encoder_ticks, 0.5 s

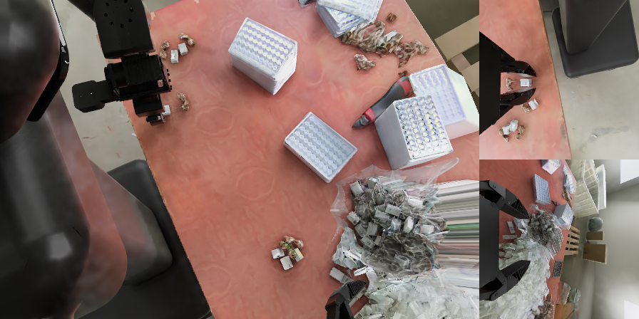R joints 30 -8 -22 -130 1 39 36, 367 -339 188, 79 21 -57, 25 -97 0, 94. L joints -15 53 -64 -113 -77 -40 -68, 164 204 19, 3 9 -100, 24 97 10, 27. Camera 167 -207 952, 12 24 -96, 90 -44 0
2394,1961,1797,573,2060,2489,2460,94,1881,2650,1316,763,1169,1589,1275,27

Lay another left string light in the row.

2394,1961,1797,573,2060,2489,2460,94,1803,2720,1369,759,1309,1490,1296,36
